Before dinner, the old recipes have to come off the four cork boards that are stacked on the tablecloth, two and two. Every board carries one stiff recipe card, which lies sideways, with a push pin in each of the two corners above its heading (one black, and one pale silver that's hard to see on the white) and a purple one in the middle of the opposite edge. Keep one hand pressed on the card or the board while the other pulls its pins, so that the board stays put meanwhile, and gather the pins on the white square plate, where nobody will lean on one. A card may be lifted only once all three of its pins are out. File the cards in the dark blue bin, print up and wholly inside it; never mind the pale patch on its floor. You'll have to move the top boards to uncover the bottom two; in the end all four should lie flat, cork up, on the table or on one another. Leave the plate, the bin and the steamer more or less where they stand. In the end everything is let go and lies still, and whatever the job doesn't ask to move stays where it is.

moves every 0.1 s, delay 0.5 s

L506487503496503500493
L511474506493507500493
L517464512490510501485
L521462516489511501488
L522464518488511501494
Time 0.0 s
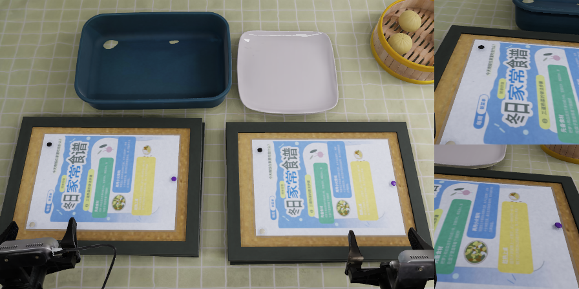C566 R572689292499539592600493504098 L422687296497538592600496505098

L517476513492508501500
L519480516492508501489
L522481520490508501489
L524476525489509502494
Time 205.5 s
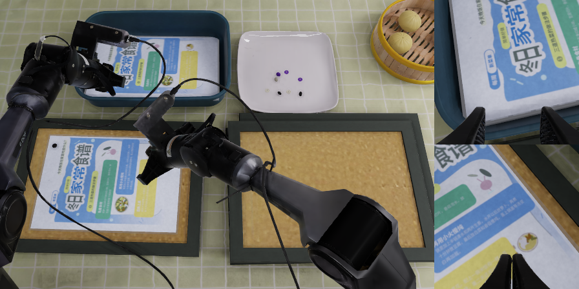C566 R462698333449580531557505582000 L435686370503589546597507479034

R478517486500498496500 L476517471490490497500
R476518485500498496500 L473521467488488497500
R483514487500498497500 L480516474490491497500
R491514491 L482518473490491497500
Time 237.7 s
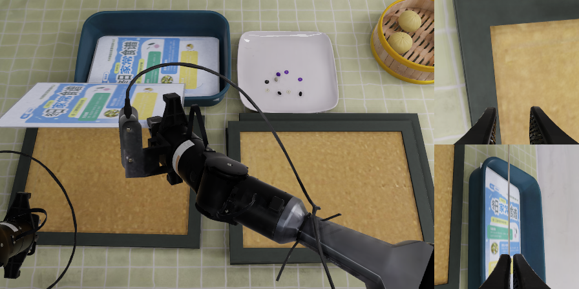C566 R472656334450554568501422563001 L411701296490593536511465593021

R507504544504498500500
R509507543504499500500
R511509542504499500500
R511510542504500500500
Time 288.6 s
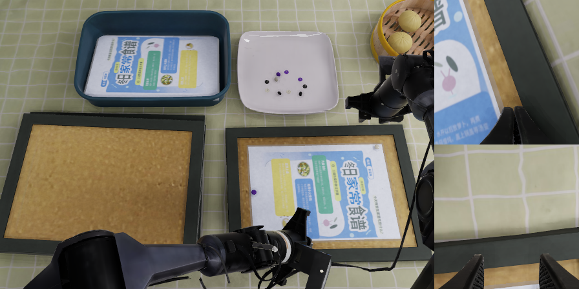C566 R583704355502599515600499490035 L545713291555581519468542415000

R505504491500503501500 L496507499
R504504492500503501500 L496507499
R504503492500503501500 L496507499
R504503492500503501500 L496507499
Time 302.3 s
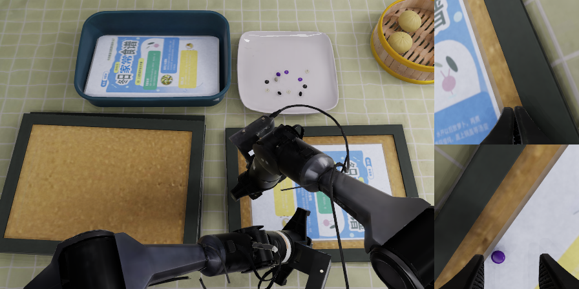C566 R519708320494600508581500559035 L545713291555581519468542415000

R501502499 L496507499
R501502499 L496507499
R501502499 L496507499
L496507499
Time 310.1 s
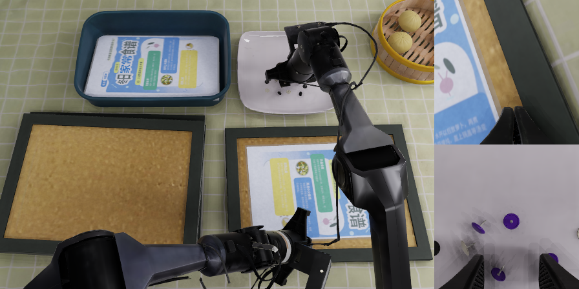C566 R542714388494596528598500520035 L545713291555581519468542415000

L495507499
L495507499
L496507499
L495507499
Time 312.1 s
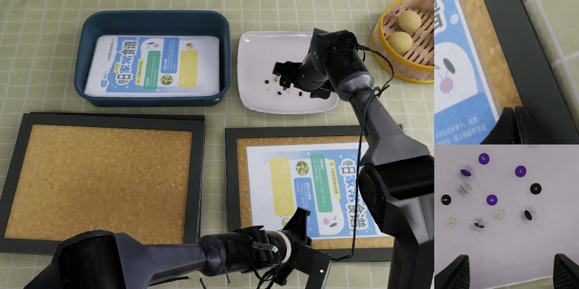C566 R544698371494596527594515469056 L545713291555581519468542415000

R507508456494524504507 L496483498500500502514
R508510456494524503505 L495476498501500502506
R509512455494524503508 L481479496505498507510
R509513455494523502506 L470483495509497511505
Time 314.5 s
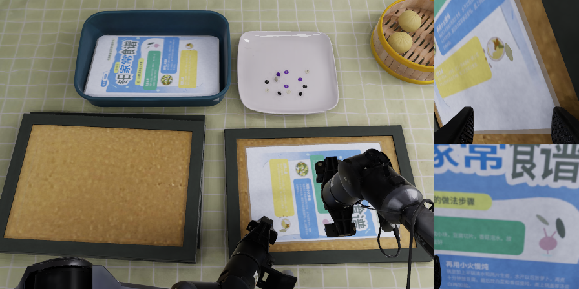C566 R554707309499600507507508401092 L522708296533570563466571438049

R502505492 L505490501502500497500
R502505493 L505490501501500497500
R502505494 L504491501501500497500
R503505494 L504491501501500497500
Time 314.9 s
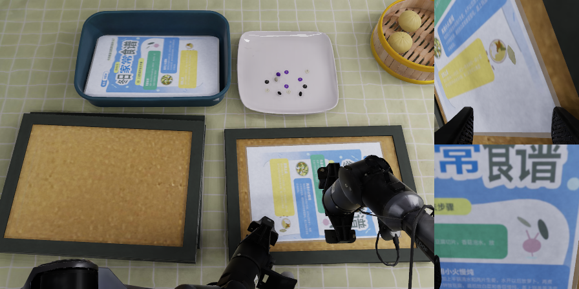C566 R555708306500600506503506400092 L523708297534567566466574442049

R503505494 L504491501
R502504495 L504492500
R501502497 L503492500
R501501499 L503493500
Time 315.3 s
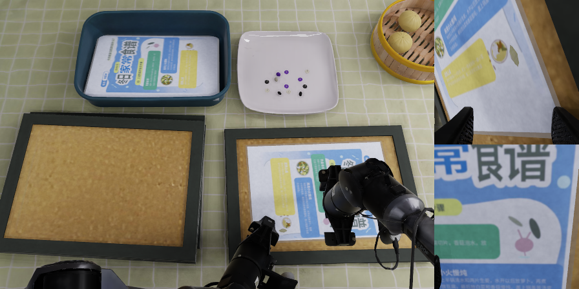C566 R555708306500600506501506400092 L523708297534566566466575443049

L503494501
L502496501
L502497501
L501498500
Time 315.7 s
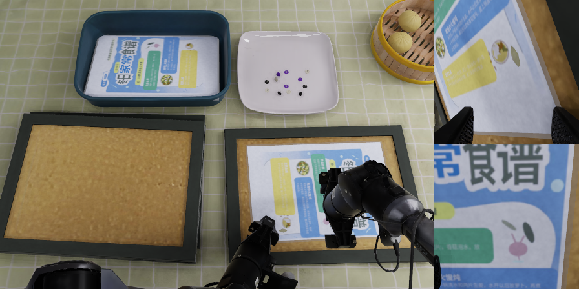C566 R555709305501600505502505400092 L523708297535566566467575443049

hold
hold
hold
R500504501
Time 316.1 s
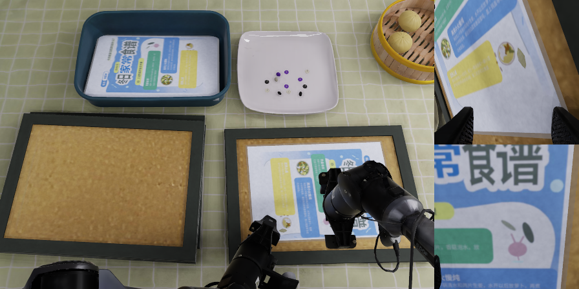C566 R555709305501600505502505400092 L524706297536565567468576443049

R500507502
R500509502
R499510503
R500509503
R500509502
R500509501
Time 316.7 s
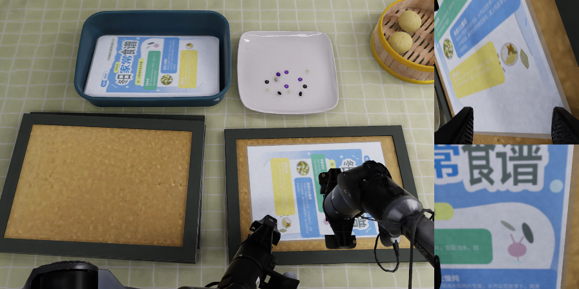C566 R555709305501600505502505400092 L524706297536565567468576443049

R501509500
R501506500
R500503501
R500504500
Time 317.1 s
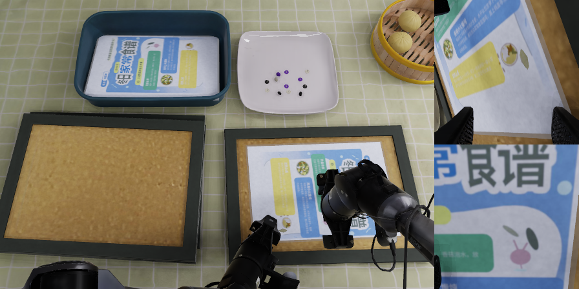C566 R555712305501600505502505400092 L524706297536565567468576443049

R501504500
R501503501
R501503501
R500504501
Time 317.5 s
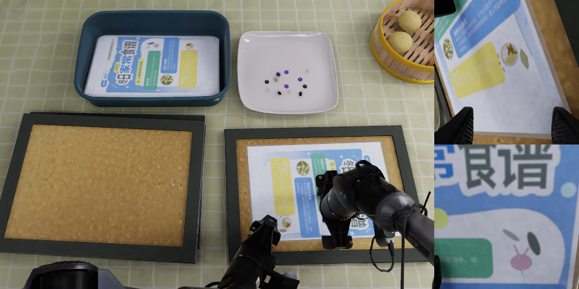C566 R555713305501600505502505400092 L524706297536565567468576443049

R500504500
R500503503
R500503505
R499503508
R499503511
R499503513
R499503515
R498502517
R498502518
R498502517
R498502516503500502500
R498502515503500502500
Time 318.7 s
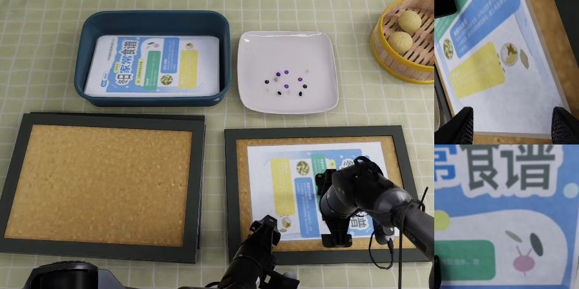C566 R555714306502600503502503400092 L524706297536565567468576443049

R498502515
R497502515
R497502515
R498501511
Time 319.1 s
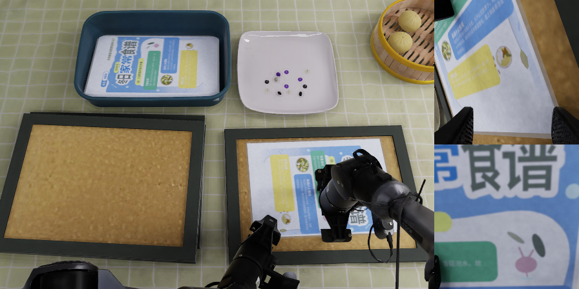C566 R555714308502600502501502400092 L524706297536565567468576443049

R498501508
R498500507
R498499507
R498499508
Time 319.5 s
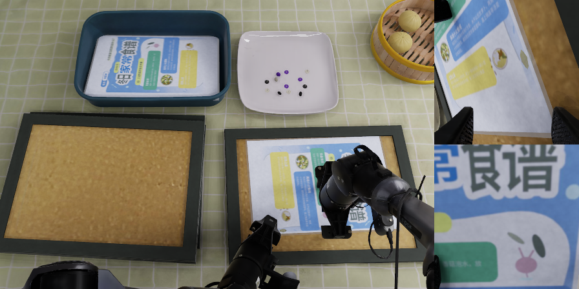C566 R555714310502600502502502400093 L524706297536565567468576443049

R498498508
R498496509
R498495510
R498491511
R498487512
R498483513 L503500506
R498481512 L505500512
R498482511 L508501519
R498483510 L508505522
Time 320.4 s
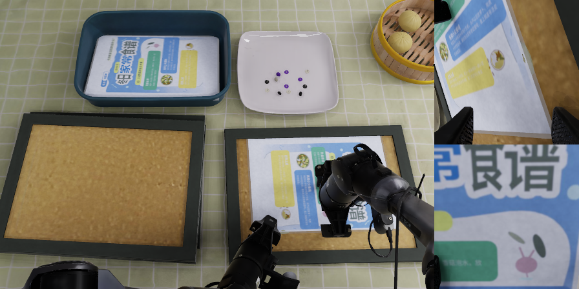C566 R555714311502600503502503400093 L524706297536565567468576443049

R498485509 L508507520
R498487508 L507507514
R498489508 L506507511
R498490507 L505507510
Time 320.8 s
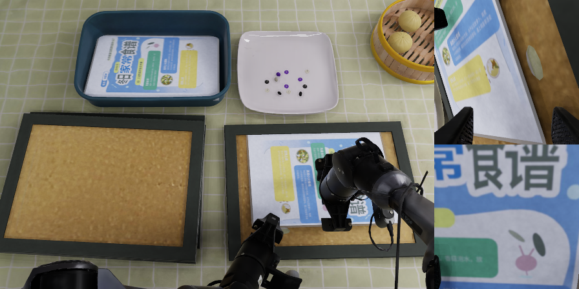C566 R555710313502600503502503400093 L526704299537564568469577444049

R498490506 L505507510
R498491506 L504506510
R498491506 L504506510
R498492505 L503506510
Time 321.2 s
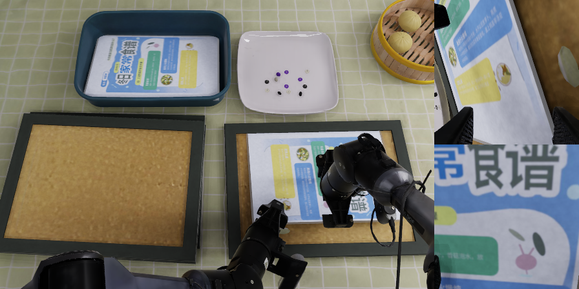C566 R555708314502600503502503400093 L528705305536564568469577444049

R498492504 L502507508
R499493504 L501506505
R499493503 L500506503
R499494503 L500507502
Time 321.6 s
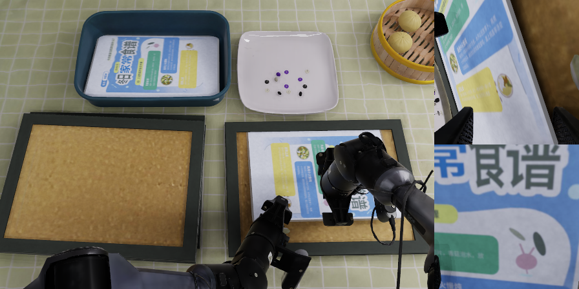C566 R555708315502600504502504400093 L530705307537564568469577444049

R499496502 L499507501
R499498502 L499507501
R499499502 L499506501
L500504500
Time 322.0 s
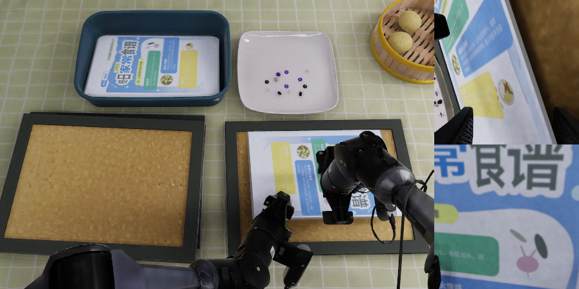C566 R555707315501600504502504400093 L531705309537564568468577445049

L500502500
hold
hold
hold
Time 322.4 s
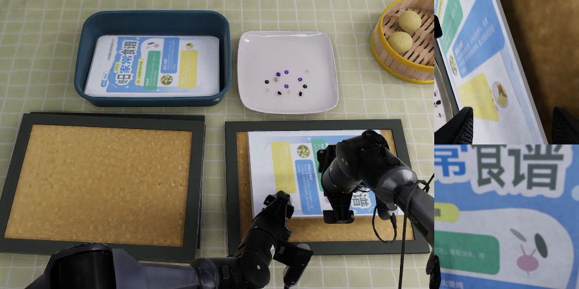C566 R555706315501600505502505400093 L530706309536564567468576444049

R503495490
R506490479
R517487471501499500462
R526490465501499499462
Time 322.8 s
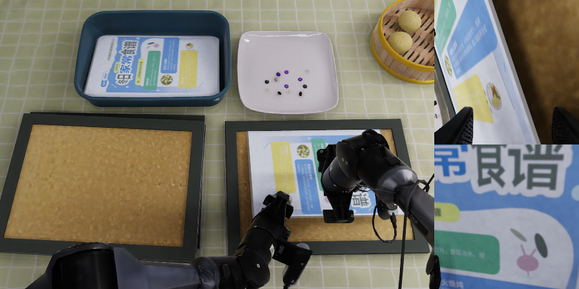C566 R555706315501600505502505400093 L530707309536565567468576443049

R528494467501499499476
R532499472503499498483 L499495500500500498491
R538502475506498498487 L498491500500499496491
R538504479507498497493 L498488499500499495494
R539506479509497496486 L497482500501498493486
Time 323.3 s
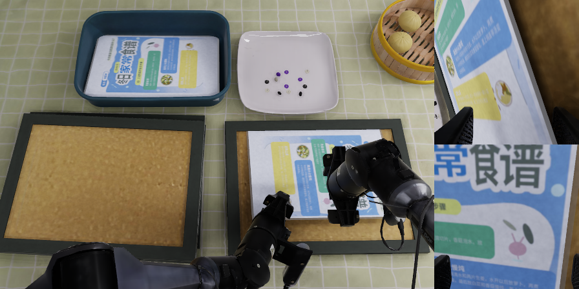C566 R558700311499599511501511401059 L530707309536565567468576443049

R538507477510497494486 L497479501502498491486
R535508477510497494493 L497479501502498491492
R531509477509498493491 L497475503502498490486
R526510478508498492491 L497474505501497489487
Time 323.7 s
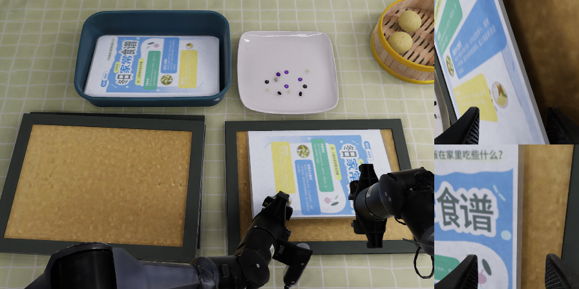C566 R569698303500598518502518402042 L530705309537565567470576442041

R517509483505498494500 L497479504501498491493
R509507490502498496500 L497480506501498492492
R504505495 L497482506501498493492
R501505496 L498482506501498492500
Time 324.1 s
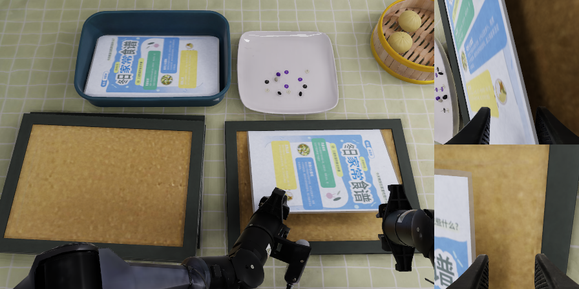C566 R580699296506595530504530405025 L530699309541561568479579442022

R501506496 L498485505501499494500
R500506495 L498487504501500495493
R500506495 L498489503501500496493
R500504496 L498490503501500496500
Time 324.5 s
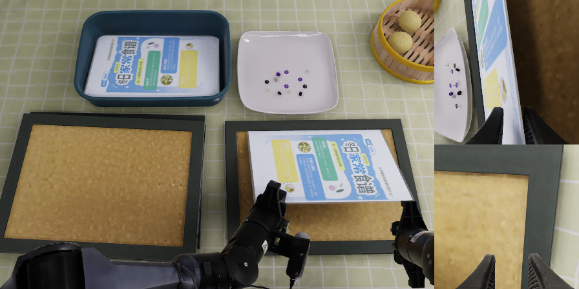C566 R584700293510593535506535406020 L530693311544557569488580442007

R500502498 L499493503501500497500
R501501500 L499494502
L500495501501501498500
L500496500
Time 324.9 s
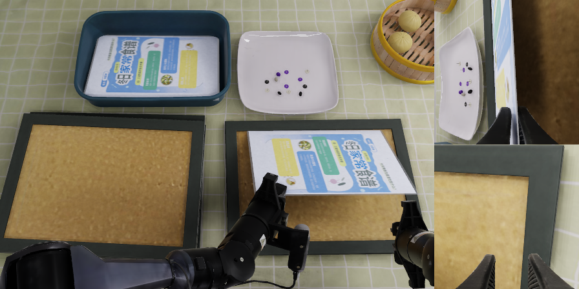C566 R584701292510593535507534406020 L529688314547553571496581442002

L500497499
L500498499
L499499498
L499499498
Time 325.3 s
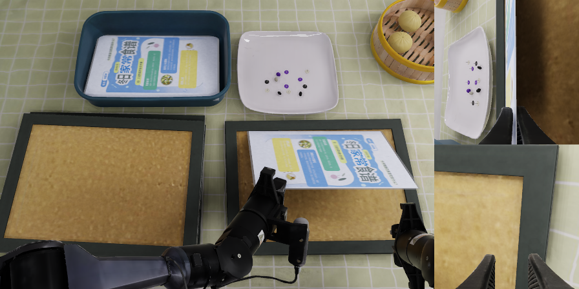C566 R584701292510593535507534406020 L529687315547551572499582442001

L499499499
hold
hold
hold
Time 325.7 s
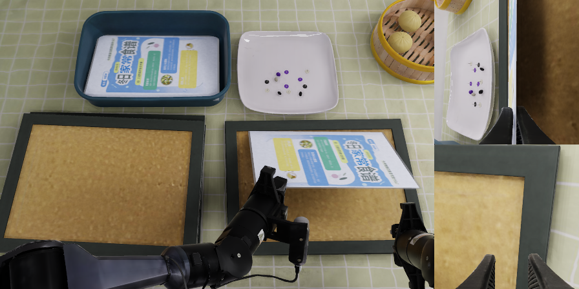C566 R585701292511593535508534406020 L530686315548551572499582443001

hold
L495488500
L491477500499499501500
L474466504
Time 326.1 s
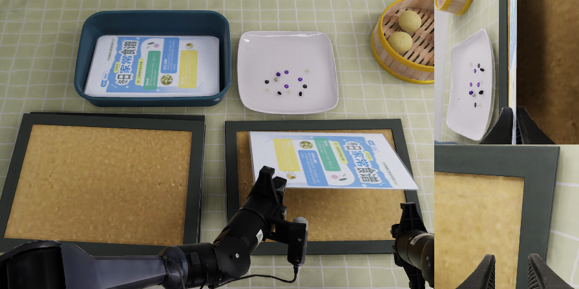C566 R585701292511593535508534406020 L529686315549551571499582443001

L460461509498497502500
L450459509499497501500
L446461507
L446463505500500500500
L447463507501502499500
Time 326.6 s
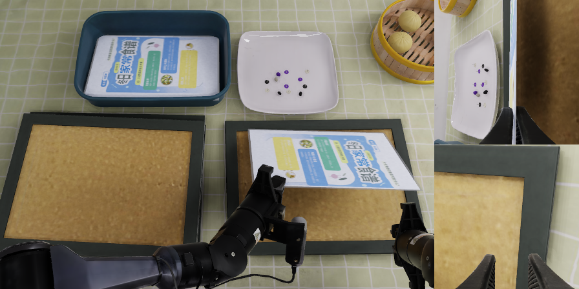C566 R585701292511593535508534406020 L527680315549551571498582442001

L460469516503502498500
L472476525504501497500
L482481531505501497500
L486484535506501497500
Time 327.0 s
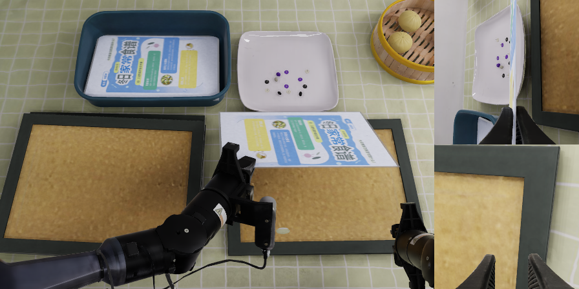C566 R585701292511593535508534406020 L509666319546551573500582443001

L489484538507500497500
L491486541507500497500
L496491529505501498500
L494494529504501499500
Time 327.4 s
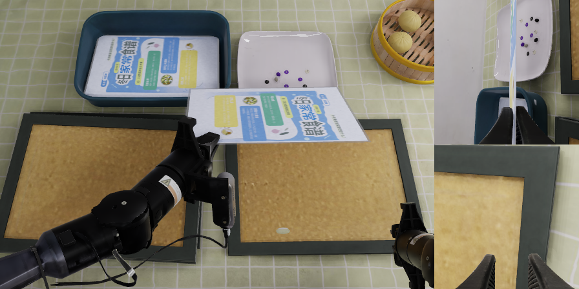C566 R585701292511593535508534406020 L496657327547547575502584446001

L490495532504501499500
L485495539505501500500
L490496528504501500500
L488498527504501501500
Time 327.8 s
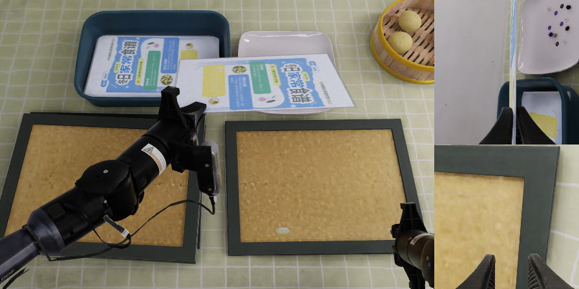C566 R585701292511593535508534406020 L492653339547540578505588452001

L484500529503501501500
L479500535504501501500
L485500525503501501500
L484502523
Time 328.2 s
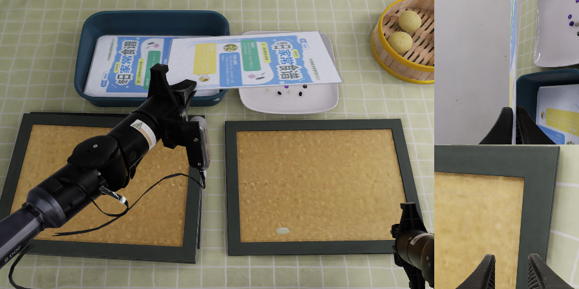C566 R585701292511593535508534406020 L487653349547537580506589455001

L480503524501502501500
L473505530501501501500
L481504522
L480506520
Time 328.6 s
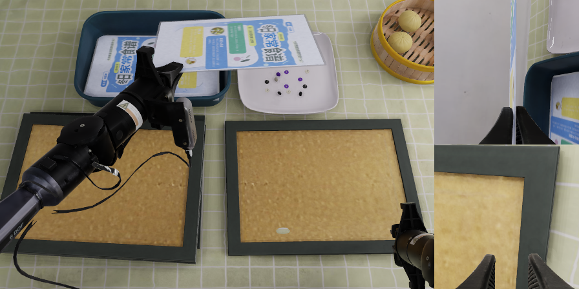C566 R585701292511593535508534406020 L480654358546535582505591458001

L476508520500501500500
L469510523
L477507518
L477508515501502501500
